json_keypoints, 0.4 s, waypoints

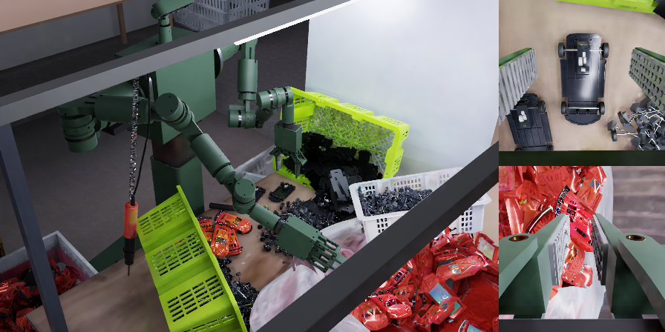R 854 -286 245, 94 10 -31, 31 1 95, 19. L 365 221 78, -1 8 -100, 100 1 0, 74. Camera 1213 -1298 1292, -46 68 -56, 83 56 0
{"right": {"points": [741.0, -298.3, 282.9, 848.4, -286.4, 227.1, 860.4, -286.0, 263.8]}, "left": {"points": [365.2, 210.7, 197.5, 411.4, 220.9, 77.7, 317.6, 220.4, 78.2]}}

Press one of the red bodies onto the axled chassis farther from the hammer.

{"right": {"points": [747.1, -296.6, 274.8, 854.5, -284.7, 219.3, 866.4, -284.3, 255.5]}, "left": {"points": [364.6, 210.3, 197.4, 412.3, 220.9, 77.8, 316.8, 220.6, 77.9]}}
